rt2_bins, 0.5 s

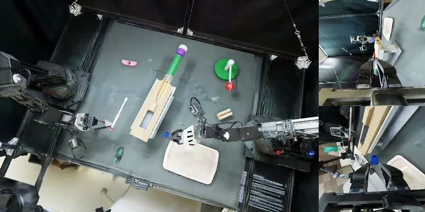R -110 -63 145, -15 77 -62, 34 -55 -76, 23. L -125 177 143, 10 -100 -1, 1 1 -100, 4. Camera -204 -40 936, 24 7 -97, 26 -97 0

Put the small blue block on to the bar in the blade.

0 133 151 146 93 190 112 255 128 128 128 128 128 128 255
